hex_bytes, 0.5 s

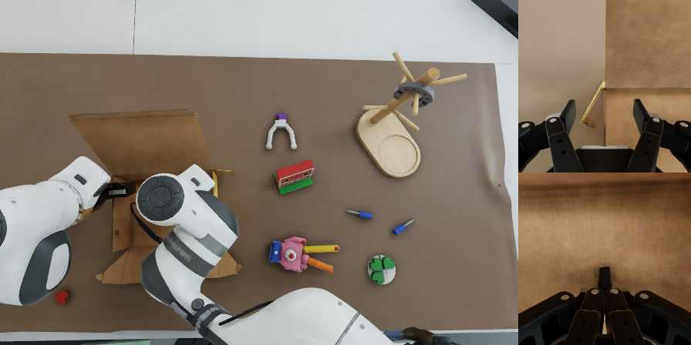R -188 735 20, -15 99 -1, 99 15 3, 0. L -344 670 68, -1 97 25, 100 0 6, 70. Camera 751, 2 99 15, 100 -2 0

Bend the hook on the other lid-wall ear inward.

800800800800800800FEA8087FE7FB7F77F7813B27
